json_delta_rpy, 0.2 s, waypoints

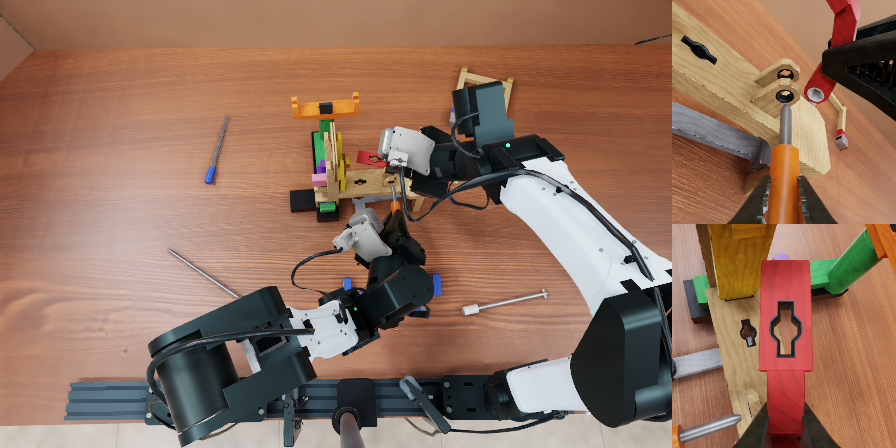R 374 -79 146, 32 56 -76, 95 -21 24, 13. L 295 -76 107, 94 -22 -28, 5 -70 71, 13. Camera 62 30 787, 31 0 -95, -1 -100 0

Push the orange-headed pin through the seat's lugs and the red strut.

{"right": {"position": {"x": -0.6, "y": 4.6, "z": -1.6}, "rotation": {"roll": -0.1, "pitch": 0.1, "yaw": -0.1}, "grip": 0.01}, "left": {"position": {"x": 0.3, "y": 0.1, "z": 0.0}, "rotation": {"roll": 0.5, "pitch": 0.3, "yaw": -0.1}, "grip": 0.02}}
